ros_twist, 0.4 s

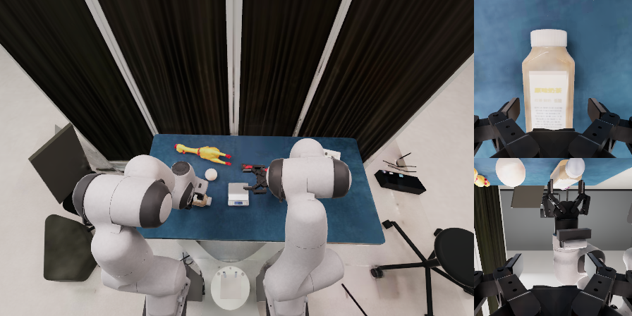R 412 -78 175, 0 100 0, -100 0 0, 75. L 372 175 38, 2 -1 -100, -98 21 -2, 85. Camera -82 -25 1197, 51 -1 -86, 0 -100 2

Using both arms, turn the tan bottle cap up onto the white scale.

right_twist: {linear: {x: 0.000, y: 0.000, z: 0.000}, angular: {x: 0.00, y: 0.00, z: 0.00}}
right_gripper: {position: 0.075}
left_twist: {linear: {x: -0.001, y: -0.002, z: -0.002}, angular: {x: 0.00, y: 0.00, z: 0.00}}
left_gripper: {position: 0.085}
